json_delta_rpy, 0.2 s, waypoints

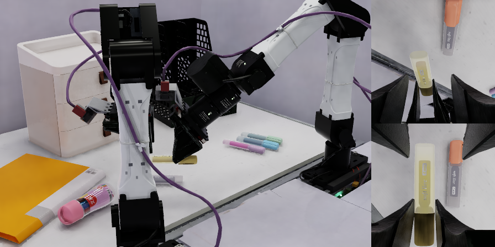R 188 66 100, 48 60 -64, 76 -65 -3, 24. L 239 108 121, -1 -3 -100, 73 -68 1, 52. Camera -589 723 580, 69 -62 -37, -66 -75 0

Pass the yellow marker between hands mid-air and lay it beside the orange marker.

{"right": {"position": {"x": 4.6, "y": -2.8, "z": -4.6}, "rotation": {"roll": -0.9, "pitch": -1.2, "yaw": -3.0}, "grip": 0.00}, "left": {"position": {"x": -0.2, "y": 0.5, "z": 0.1}, "rotation": {"roll": 0.1, "pitch": 0.1, "yaw": -0.1}, "grip": 0.63}}
